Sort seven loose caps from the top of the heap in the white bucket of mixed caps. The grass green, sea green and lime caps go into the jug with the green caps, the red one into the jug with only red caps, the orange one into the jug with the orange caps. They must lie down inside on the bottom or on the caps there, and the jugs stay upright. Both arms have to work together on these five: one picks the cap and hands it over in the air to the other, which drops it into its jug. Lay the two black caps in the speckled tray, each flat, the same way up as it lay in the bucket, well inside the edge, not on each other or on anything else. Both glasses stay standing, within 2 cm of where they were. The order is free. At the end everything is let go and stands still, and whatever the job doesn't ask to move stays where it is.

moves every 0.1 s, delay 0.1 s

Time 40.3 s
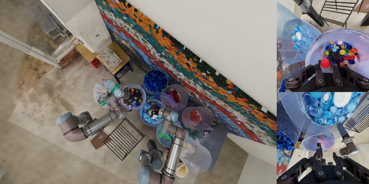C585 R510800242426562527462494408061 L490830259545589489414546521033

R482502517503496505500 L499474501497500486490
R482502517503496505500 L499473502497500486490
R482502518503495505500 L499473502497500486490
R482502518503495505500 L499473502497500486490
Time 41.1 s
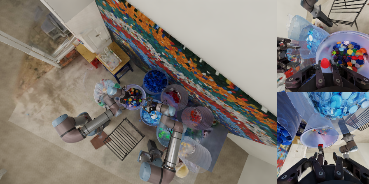C585 R503801249420555525468497405061 L489819260563576485426565518034

R491501508 L498473501497500488490
R492501507501498502500 L499474501497500488490
R493501506 L499475501497500489490
R493501506 L499476501497500490490
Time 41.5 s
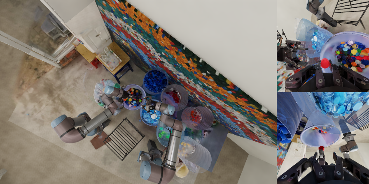C585 R500801252419553524470498405061 L489812260571568482434573516033

R493502505 L498478501498500490490
R494502504500499501500 L498479501498500491490
R495502503 L498484501499500493490
R494501505501498502500 L499487501499500495490
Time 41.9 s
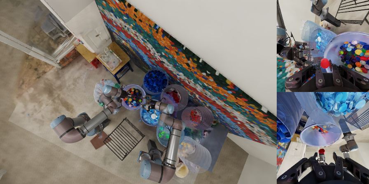C585 R499801253418553524471498404061 L489807260576562481440579515033

R493501506 L499490501499500496490
R492501507501498502500 L499492501
R492502507501498502500 L499493501
R492502507 L499494501
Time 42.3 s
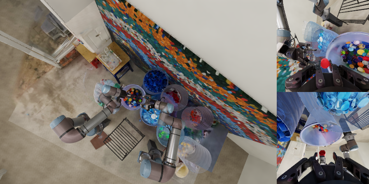C585 R498801254417551523472498404061 L489805260578559480443581514033

R492502507501498502500 L500495501
R494501505 L500495501
R494501505 L500496500
R494501504 L500497500
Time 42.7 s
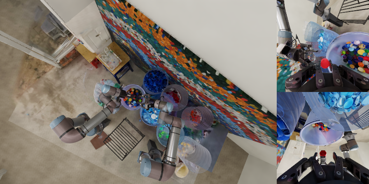C585 R497801256416550523473499404061 L489804260579558480443581514033

R494501504501499501500 L500497500
R494501504 L500497500
R495501504 L500498500
R495502504500499501500
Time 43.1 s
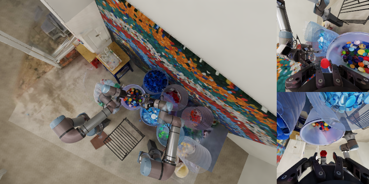C585 R496801257416549523474499404061 L489804260579558480443581514033

R495502503
R495502503500498501500
R495501503
R496501503
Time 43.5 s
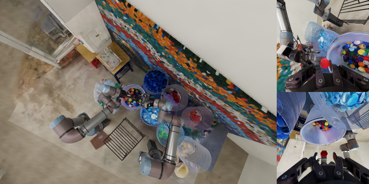C585 R495801258416549522474500403061 L489803260579558480444581514033

R496501503500499501500
R496501503
R495502503501499501500
R495502503
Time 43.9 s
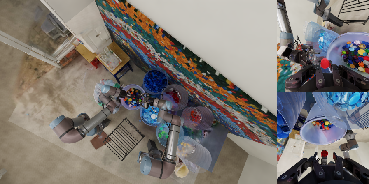C585 R494801258415548522475500403061 L489803260579558480444581514033

R495501503
R496501502
R497501502
R498501501
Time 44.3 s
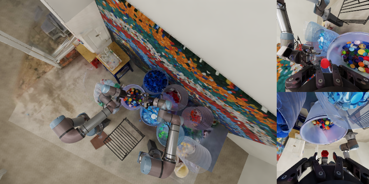C585 R493801259415548522476500403061 L489803260579558480444581514033

R498501501
hold
hold
hold
hold
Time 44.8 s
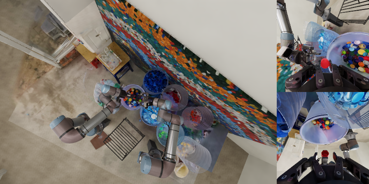C585 R493801259415547521476500403061 L489804260579558480444581514033

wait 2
R498501500
R496502500
R494503501
R493504501
R492504501
R493504501
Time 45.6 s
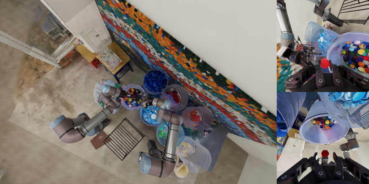C585 R492801260415547521476501403061 L489804260579558480444581514033

R493504501
R494504501
R494504501
R495504501
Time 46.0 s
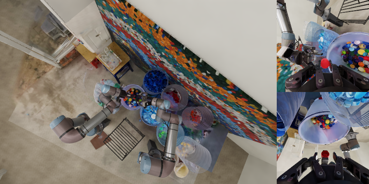C585 R490802260415547521476501403061 L489804260579558480444581514033

R495504500
R496504500
R496504500
R496503500
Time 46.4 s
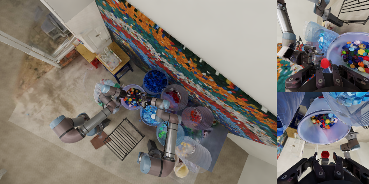C585 R489803260415547521476501403061 L489804260579558480444581514033

R496503500
R497503500
R497503500
R497503500
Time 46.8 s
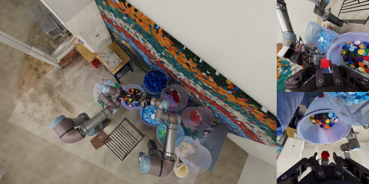C585 R488803261415547521476501403061 L489804260579558480444581514033

R496503501
R496504501
R497503500499500501460
R498503500499500501460
